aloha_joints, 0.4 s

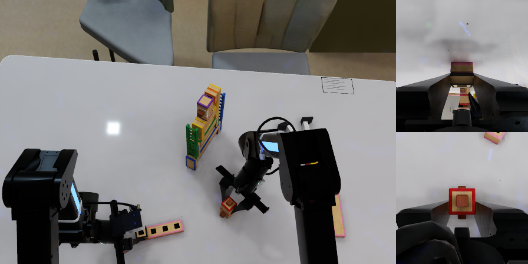R joints 9 147 92 -49 -22 53, 344 -116 32, -34 38 -86, 75 66 0, 31. L joints -2 142 43 24 47 72, 282 124 21, 13 -70 -71, 98 19 0, 31. Camera 6 -11 1023, 50 -2 -86, -4 -100 1
[-0.035, 2.478, 0.748, 0.421, 0.814, 1.253, 0.37, 0.162, 2.572, 1.609, -0.858, -0.378, 0.918, 0.37]

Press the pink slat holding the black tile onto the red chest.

[-0.015, 2.449, 1.060, -0.150, 0.842, 1.610, 0.00, 0.163, 2.576, 1.610, -0.858, -0.371, 0.915, 0.00]
